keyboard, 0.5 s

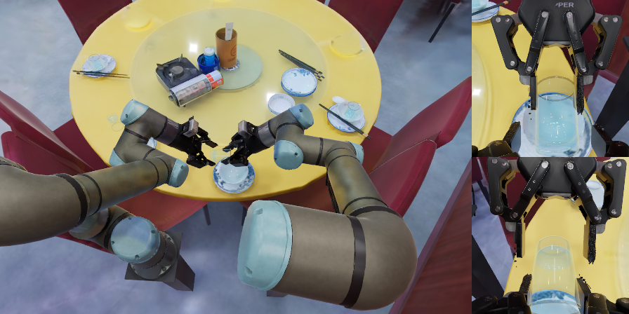R -23 818 498, -72 70 1, 2 1 100, 45. L -67 817 499, 71 70 -1, -2 0 -100, 72. Camera 979, 1 86 52, 100 -1 0

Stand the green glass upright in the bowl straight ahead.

R> d20 r31 i1 q1 x40 L> a39 r38 w1 i1 e1 z16
